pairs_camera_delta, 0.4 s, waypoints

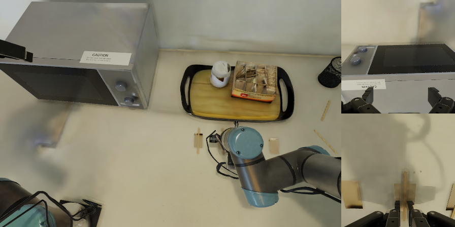R 208 97 778, 10 9 99, -99 -3 10, 14. L -381 -140 497, 14 -3 99, -98 -12 14, 88. Camera 778, -8 -46 -89

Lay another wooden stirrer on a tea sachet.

R: position x=+111 y=-61 z=-48 rotation rx=-0.2 ry=+3.6 rz=+7.8 grip=+1
